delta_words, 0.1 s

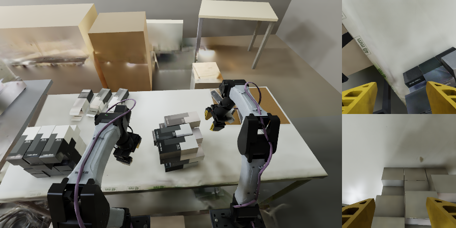R 190 658 503, -38 92 -5, 22 4 -97, 60. L -165 639 330, 12 99 7, 30 -10 95, 60. Camera 810, -1 76 65, 100 1 0

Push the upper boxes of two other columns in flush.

R left 11 down 16 near 5 tipnear 2 cw 1 tipright 1 open 1 L right 9 down 16 away 59 tipnear 4 ccw 17 tipright 11 close 1
